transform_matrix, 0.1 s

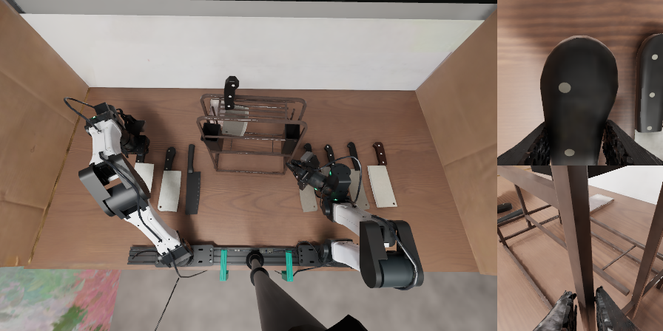R 312 -124 136, 65 72 -26, 74 -67 0, 11. L 382 443 92, 16 -3 -99, -8 -100 2, 35. Camera -8 39 895, 38 -1 -93, 0 -100 1
right matrix: 0.178 0.743 0.645 0.312 0.191 -0.670 0.718 -0.124 0.965 -0.004 -0.261 0.136; gripper: 0.011
left matrix: 0.984 -0.076 0.162 0.382 -0.072 -0.997 -0.028 0.443 0.164 0.016 -0.986 0.092; gripper: 0.035

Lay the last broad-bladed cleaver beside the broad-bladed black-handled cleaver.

right matrix: 0.178 0.742 0.647 0.312 0.192 -0.671 0.717 -0.124 0.965 -0.003 -0.261 0.136; gripper: 0.000
left matrix: 0.993 -0.057 0.104 0.378 -0.055 -0.998 -0.019 0.455 0.105 0.013 -0.994 0.065; gripper: 0.000
